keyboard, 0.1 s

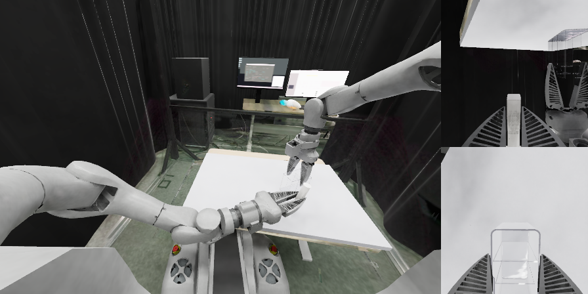R 359 484 547, 0 100 -1, -36 1 93, 71. L 283 423 375, 94 0 33, -33 -3 94, 20. Base. Camera 570, 0 50 87, 100 0 0

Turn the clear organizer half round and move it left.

R> a2 r4 q3 x16 L> x12
